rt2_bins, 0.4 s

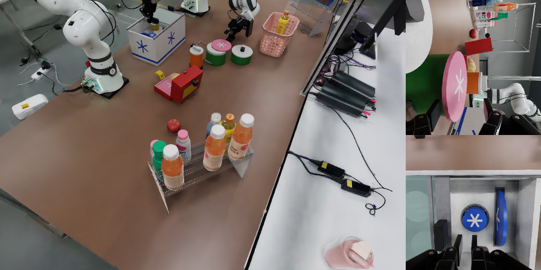R 17 -130 214, -4 2 -100, 1 -100 -2, 15. L 410 104 117, -17 -97 -18, -2 -18 98, 62. Camera 867 -1152 877, -24 54 -81, 88 47 5

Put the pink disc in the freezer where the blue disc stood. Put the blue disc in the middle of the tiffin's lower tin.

0 129 112 128 127 128 128 161 128 129 128 128 129 129 75
